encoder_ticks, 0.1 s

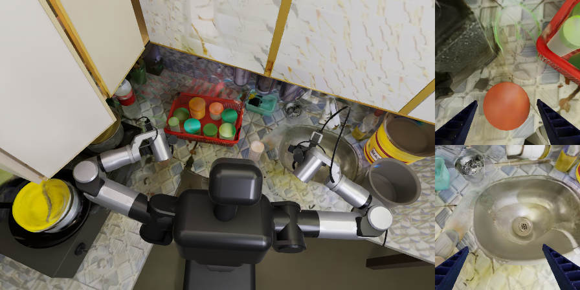R joints -3 -92 -24 -145 -65 90 -12, 358 -373 207, 63 -27 -73, -39 -92 0, 103. L joints -64 93 -46 -135 70 89 -5, 373 323 152, 45 26 -85, 51 -86 0, 85. Camera -193 20 1269, 47 1 -88, 5 -100 1
2010,1004,1778,394,1303,3068,1910,103,1323,3102,1524,511,2842,3059,1993,85

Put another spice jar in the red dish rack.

2010,1004,1778,394,1303,3068,1910,103,1328,3101,1520,509,2834,3055,1990,103
